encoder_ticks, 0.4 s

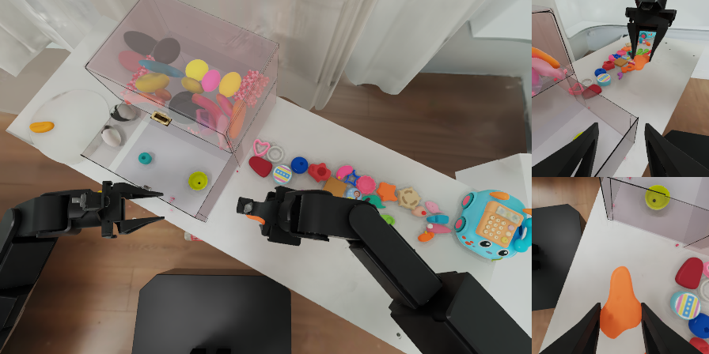R joints -53 55 62 -100 -69 43 61, 386 -192 147, 6 47 -88, 99 -13 0, 38. L joints 27 -26 -29 96 57 -47 -47, 399 28 181, 15 -93 -34, -99 -16 1, 45. Camera 339 -188 686, 24 0 -97, 2 -100 1
1448,2672,2753,915,1260,2532,2748,38,2358,1753,1722,3145,2699,1511,1510,45

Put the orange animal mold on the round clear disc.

1399,2549,2771,892,1220,2491,2827,32,2410,1822,1659,3101,2708,1468,1505,44
